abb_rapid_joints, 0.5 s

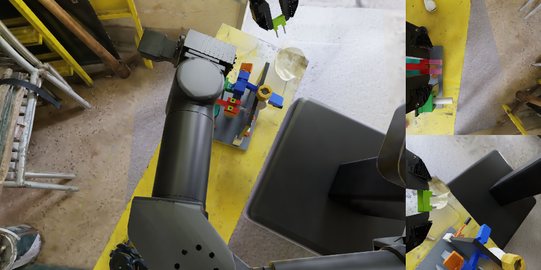R joints -105 -53 115 -101 -31 -7 87, 329 -191 269, -52 16 -84, 60 77 -23, 32. L joints 87 148 76 -101 161 8 73, 454 54 209, 17 2 -98, 13 -99 0, 22. Camera 314 268 913, 9 -18 -98, -90 -44 0
T_ROB_R: MoveAbsJ [-104.6,-53.3,115.4,-101.4,-30.5,-7.5,87.1], vmax, fine, tool0;
T_ROB_R: g_MoveTo 31.6;
T_ROB_L: MoveAbsJ [87.3,148.3,76.2,-101.3,161.2,8.1,73.2], vmax, fine, tool0;
T_ROB_L: g_MoveTo 21.9;

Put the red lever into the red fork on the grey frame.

T_ROB_R: g_MoveTo 0.0;
T_ROB_L: MoveAbsJ [87.9,146.8,76.1,-107.9,160.5,3.4,74.7], vmax, fine, tool0;
T_ROB_L: g_MoveTo 0.0;
